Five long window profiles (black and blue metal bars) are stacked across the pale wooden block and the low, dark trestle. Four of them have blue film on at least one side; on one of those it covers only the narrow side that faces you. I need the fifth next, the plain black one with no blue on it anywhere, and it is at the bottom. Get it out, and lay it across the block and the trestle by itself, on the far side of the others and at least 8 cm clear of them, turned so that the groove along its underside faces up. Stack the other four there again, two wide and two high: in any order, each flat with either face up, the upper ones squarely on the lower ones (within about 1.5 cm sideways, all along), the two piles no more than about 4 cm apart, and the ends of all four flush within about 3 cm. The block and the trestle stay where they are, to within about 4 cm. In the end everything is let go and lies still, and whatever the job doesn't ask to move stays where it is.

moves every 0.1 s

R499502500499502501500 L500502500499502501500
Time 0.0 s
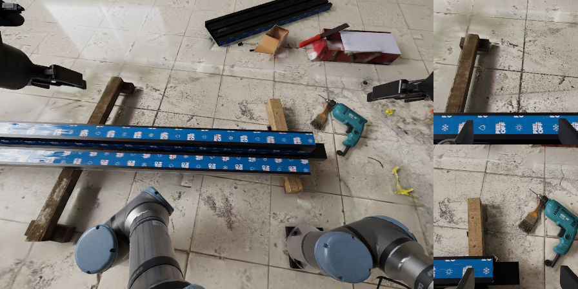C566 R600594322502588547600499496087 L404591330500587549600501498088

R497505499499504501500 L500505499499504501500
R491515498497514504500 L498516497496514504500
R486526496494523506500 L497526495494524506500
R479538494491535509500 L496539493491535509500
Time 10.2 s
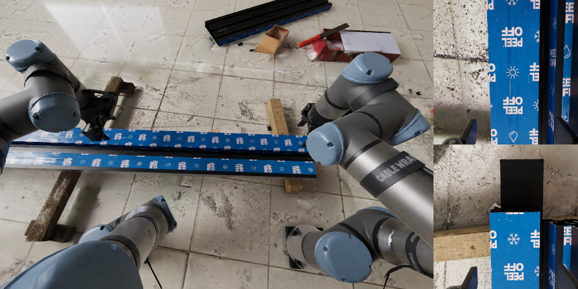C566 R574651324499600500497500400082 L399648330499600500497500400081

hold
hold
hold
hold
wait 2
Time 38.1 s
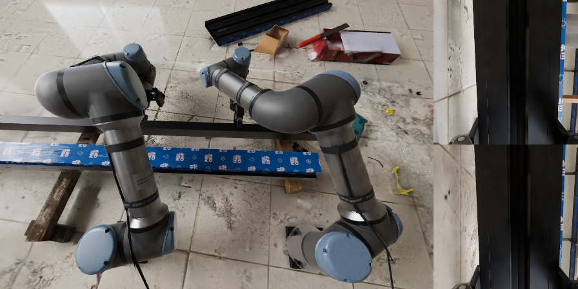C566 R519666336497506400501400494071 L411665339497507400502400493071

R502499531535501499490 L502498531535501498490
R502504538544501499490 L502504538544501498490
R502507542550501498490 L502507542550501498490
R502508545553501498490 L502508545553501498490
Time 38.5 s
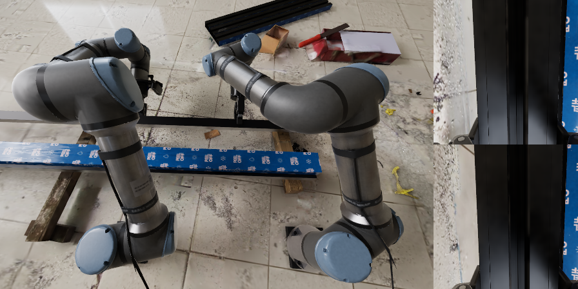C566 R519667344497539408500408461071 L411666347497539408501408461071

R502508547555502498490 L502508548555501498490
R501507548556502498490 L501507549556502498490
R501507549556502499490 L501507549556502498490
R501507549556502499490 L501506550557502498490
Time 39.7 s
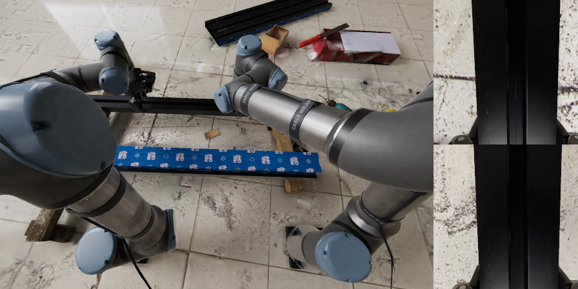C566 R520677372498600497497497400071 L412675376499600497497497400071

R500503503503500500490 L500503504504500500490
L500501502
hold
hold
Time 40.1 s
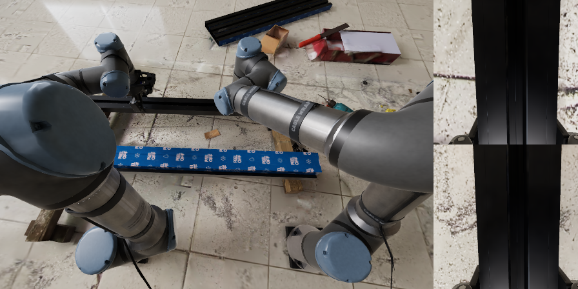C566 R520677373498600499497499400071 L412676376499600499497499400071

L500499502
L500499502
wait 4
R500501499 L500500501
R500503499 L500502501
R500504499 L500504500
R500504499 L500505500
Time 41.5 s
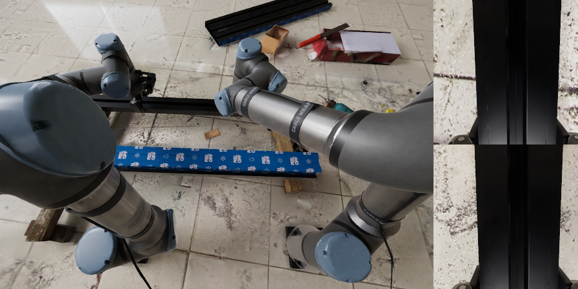C566 R520678373498600499497499400073 L412676377498600500497500400071

R500502500500500500511 L500503498499500500511
R500502501501501500507 L500502498499500500511
L501502498
L501502498
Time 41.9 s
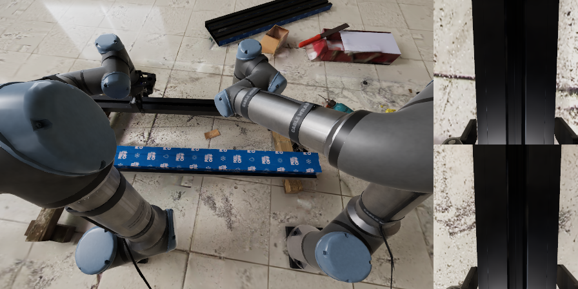C566 R520678373498600500497500400082 L412677377498600500497500400082

hold
hold
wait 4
R500495499 L499495501
R500491499 L499491501
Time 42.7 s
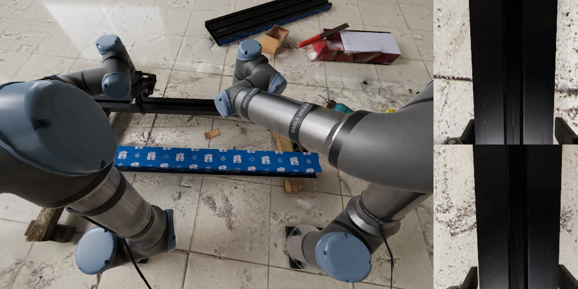C566 R520679373498600500496500400082 L412677377499600499497499400082

R503473497 L499473499
R505455497 L498455498
R525435482 L492434484
R544421467 L487420470
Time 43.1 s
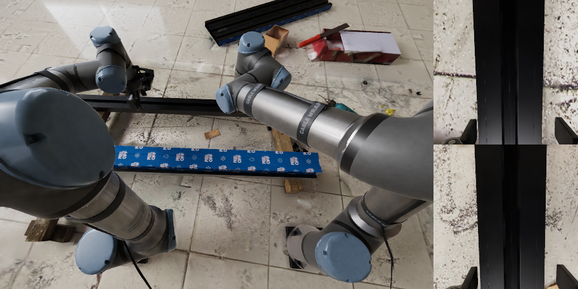C566 R522670371498600500496500400082 L412668375499600499497499400082

R573420447 L479418450
R595424429 L474420434
R609432410 L470428416
R617439396 L468435401
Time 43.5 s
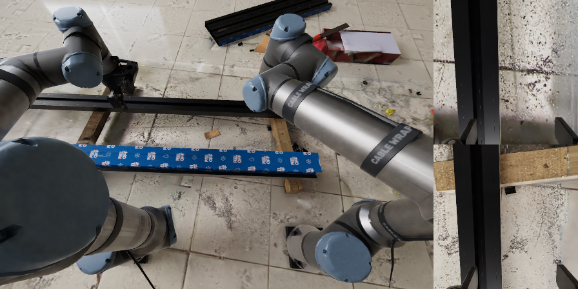C566 R542651356498600500496500400082 L406649361498600499497499400082

R605450383 L471446388
R592460374 L474455379
R564474377 L481470382
R540485383 L487481387
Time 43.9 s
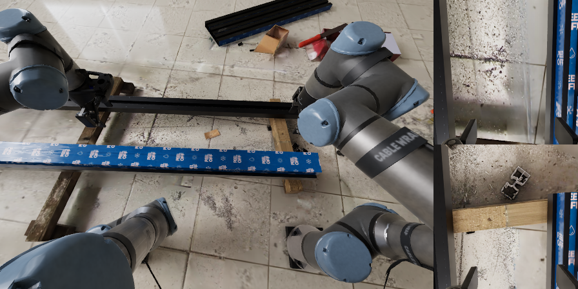C566 R565640328498600500496500400082 L399637333498600500497499400082

R521493396 L492491398
R509498406 L496496407
R504500428 L498499429
R502501448 L499500448
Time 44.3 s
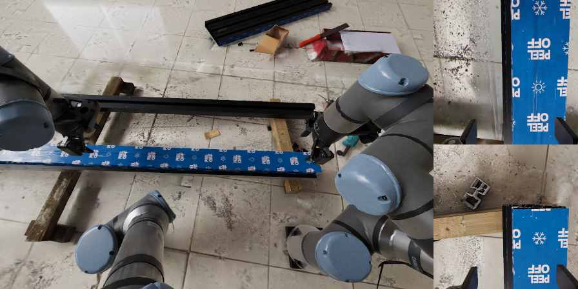C566 R568638305498600500496500400082 L398635311498600500497500400082

R501501468 L500501468
R501501482 L500501482
R501500490 L500500491
R500500495 L500500496
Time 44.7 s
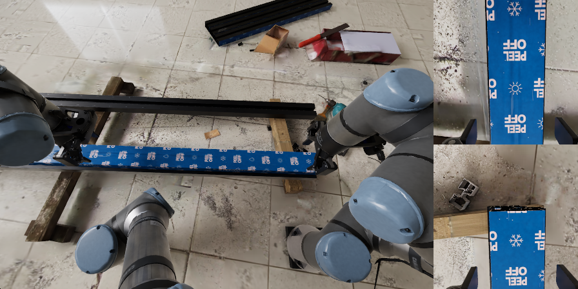C566 R568638299498600500496500400082 L398636305498600500497500400082

R500500497
hold
hold
hold
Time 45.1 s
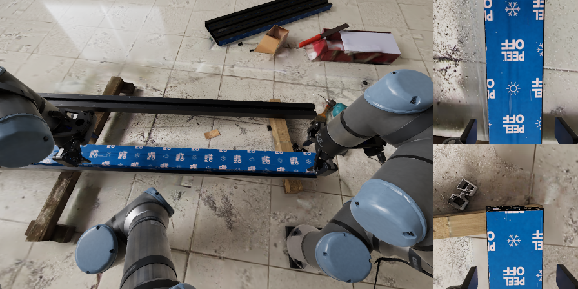C566 R568638298498600500496500400082 L398636304498600500497500400082

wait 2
R500503501 L500502500
R500505501 L500505500
R500516500 L500516500
R500526500 L500526500
R501536499 L499536500
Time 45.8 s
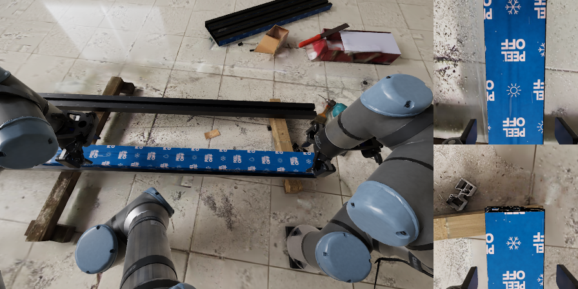C566 R568642298498600500496500400082 L398639304498600500497500400082

R501543499 L499543500
R501539499 L499539500
R500533499 L499533500
R500522499 L500522500
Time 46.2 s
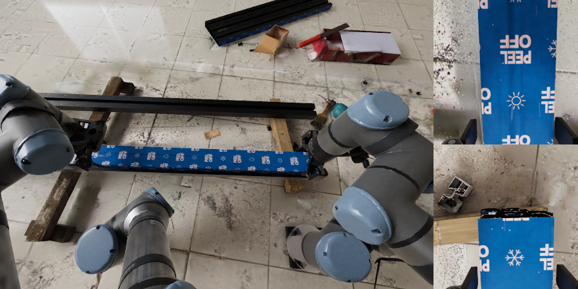C566 R568651298498600500496500400082 L398648304498600500497500400082

R500513500 L500514500
R500507500 L500507500
R500503500 L500504500
hold
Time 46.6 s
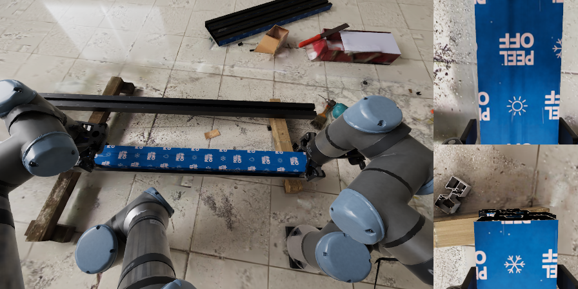C566 R569653298498600500496500400082 L398650304498600500497500400082

hold
hold
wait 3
R499500500499500500460 L500499500500501500460
R500500500499500500460 L500499500500501500460
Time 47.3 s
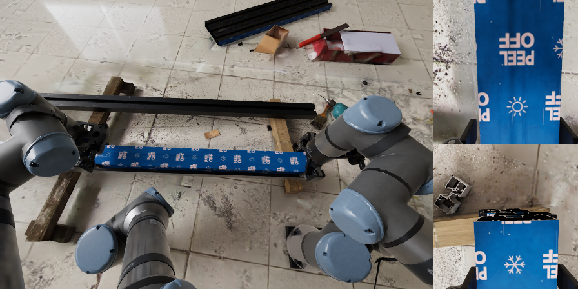C566 R568653298498600500496500400082 L398651304498600500497500400082

R500500500499500500460 L500499500500501500460
hold
R500499500500500500460 L500499501501500500460
R500499500500500500460 L500499501500500500460
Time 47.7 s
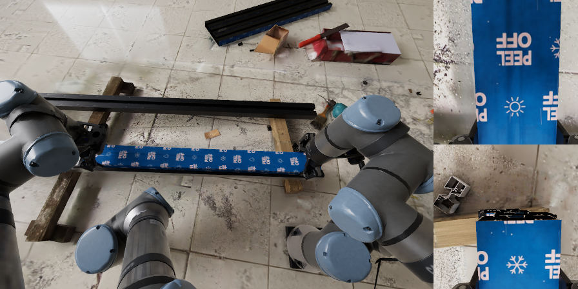C566 R568653298498600500496499400071 L398651304499600500496499400071

R500499500500500500460 L500499501500500500460
L500500501500500500460
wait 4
R499499500 L500498500
R499497500 L500496500
R499492501 L500492500
R500488501 L500487500
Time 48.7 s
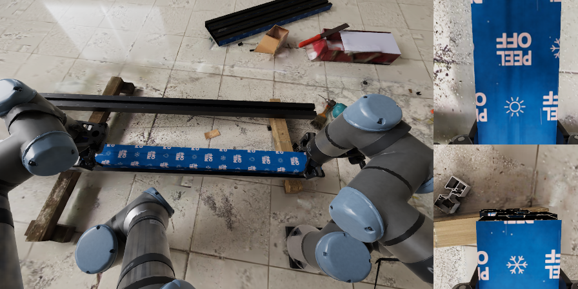C566 R568652298498600499496499400071 L398650305499600500496500400071

R500488512499500500490 L500487510498499500490
R501489522497500500490 L501489520497499500490
R501492542494500500490 L502492539494499500490
R502495558491499500490 L502494555491499501490
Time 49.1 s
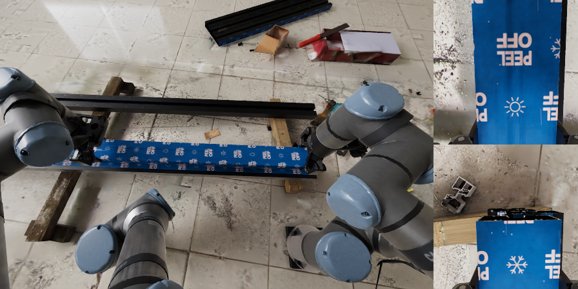C566 R569650302499600497496497400071 L398647309499600497496497400071

R502500570489499501490 L502499567489500501490
R503505577488499501490 L503503574488500501490
R503520567490500501490 L503519565490500501490
R502534556492500501490 L503533554492500501490
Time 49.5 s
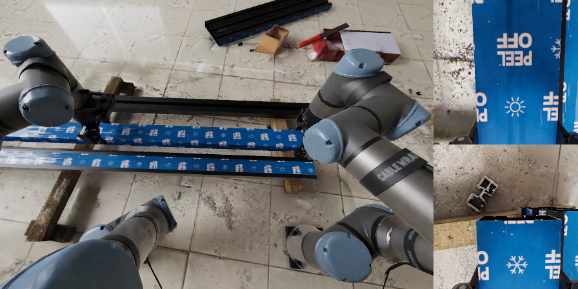C566 R569650319498599488497488401071 L398648325498599488497488401071

R501549538494500500490 L502548537495500500490
R500560523496500500490 L501559522497500500490
R500564512 L500562512
R500565504 L500564504
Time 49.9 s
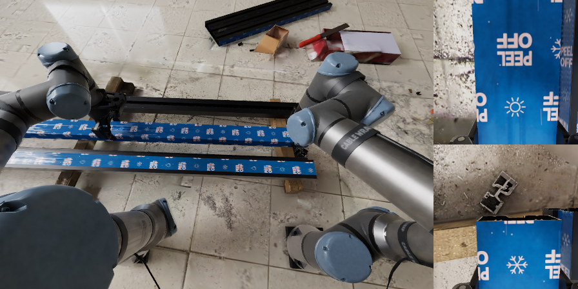C566 R569663326498599485497485401071 L398660333498599485497485401071

R500553501 L500551501
R500540500 L500539500
R500526499 L501524499
R500516499 L501514499
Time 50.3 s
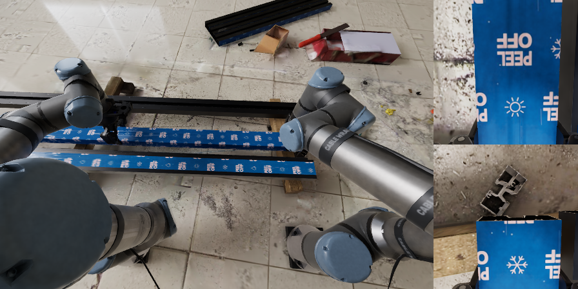C566 R569673327498599484497484401071 L398671333498599485497485401071

R500509499 L501507499
R500505499 L501504499
R500503499 L501502499
R500502499
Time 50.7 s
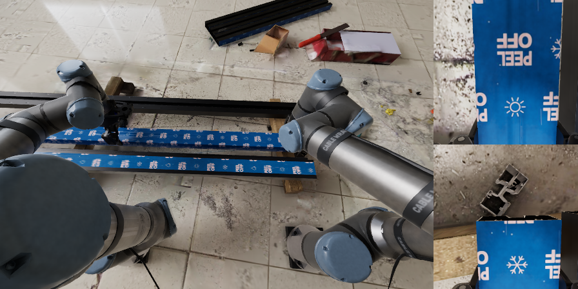C566 R569675327498599484497484401071 L398672333498599485497485401071

R500502499
R500502499
R500502499
R500502499
R500501499
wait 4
R500503499 L501502498
R500504499 L501503498
R500507498 L501506498
R500510498 L501509498
R500510499 L501509498
R500508499 L500507498
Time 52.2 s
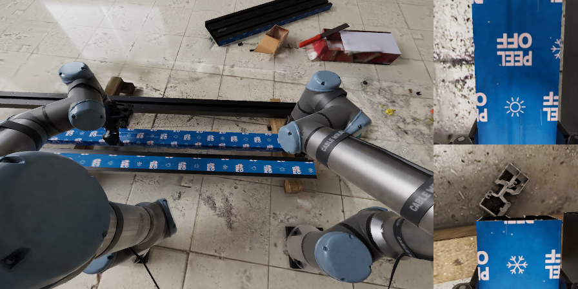C566 R569676327498599484497484401071 L398673333498599485497485401071

R500507499 L500506499
R500506499 L500504499
R500504499500500500515 L500503499499500500515
R500503499500500500515 L500502499499500500515
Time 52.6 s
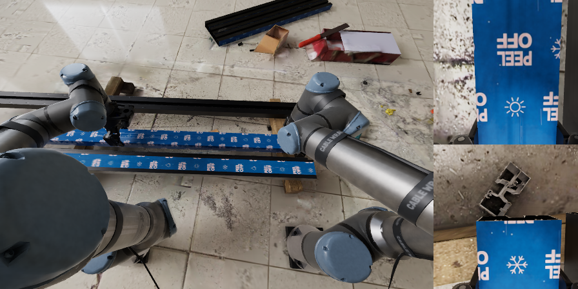C566 R569677327498599484497484401071 L398675333498599485497485401071

R500502499500500500515 L500502498499500500515
R500502500500500500515 L500501498499500500515
R500502499500500500511 L500500499500500500515
hold
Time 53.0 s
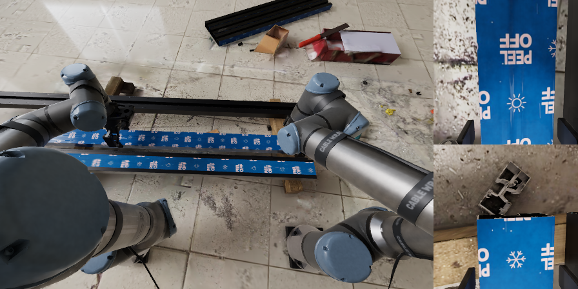C566 R569678327498599484497484401085 L398675333498599484497484401086

hold
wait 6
R500495501 L500496500
R500490501 L500491501
R500473502501500500500 L500474502
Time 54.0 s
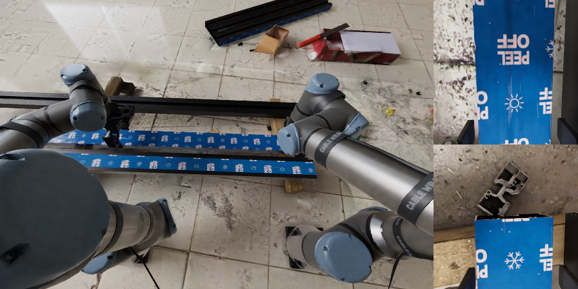C566 R569677326498599484497484401085 L398674332498599484497484401086

R500456504503500500500 L500458504502501500500
R500440504507500500500 L500441503506501500500
R501428503510500500500 L500429502510501500500
R500427493513500500500 L500428493512500500500
